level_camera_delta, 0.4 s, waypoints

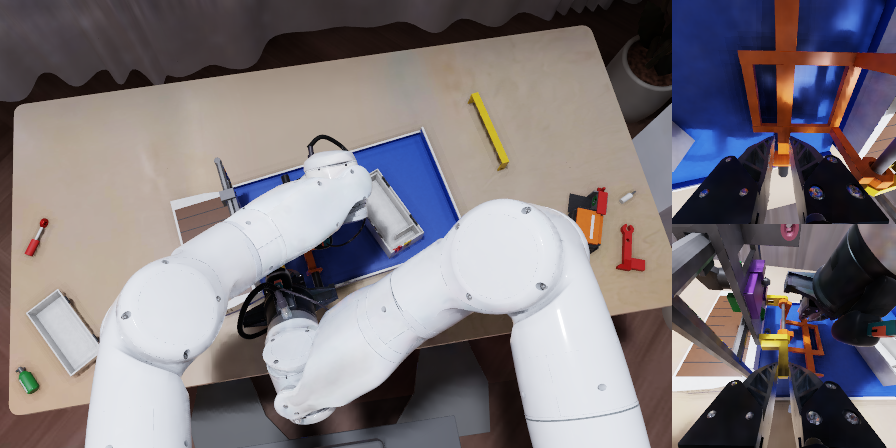R -84 909 208, -21 72 67, 95 -2 31, 12. L -76 962 359, -30 92 25, -93 -22 -31, 14. Camera 999, 0 95 32, 100 0 0

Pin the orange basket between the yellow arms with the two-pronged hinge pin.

R500500500500500500488 L495506499496500512486
